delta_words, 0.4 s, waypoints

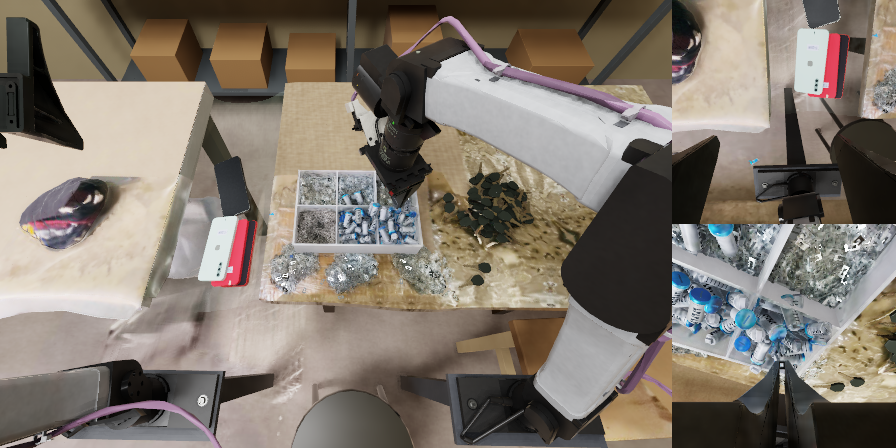R 105 471 273, -2 100 8, 89 -2 45, 3. L -340 254 232, 2 88 47, 100 0 -3, 87. Camera 571, -1 90 43, 100 1 0

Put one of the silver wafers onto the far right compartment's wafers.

R right 16 down 14 away 48 tipaway 2 cw 6 tipleft 2 close 3 L right 0
